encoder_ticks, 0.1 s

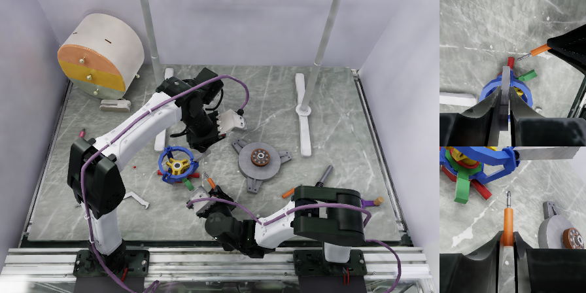R joints 82 106 33 48 58 -16, 197 23 68, 91 36 -22, 42 -69 58, 11. L joints -38 105 100 -70 16 44, 282 55 175, 2 -39 -92, -99 -10 2, 9. Camera -175 42 954, 51 -4 -86, -1 -100 4
2977,3249,2428,2595,2704,1864,11,1615,3238,3184,1255,2230,2545,9

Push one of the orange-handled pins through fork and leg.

2977,3249,2428,2595,2704,1864,0,1601,3229,3155,1287,2213,2555,0
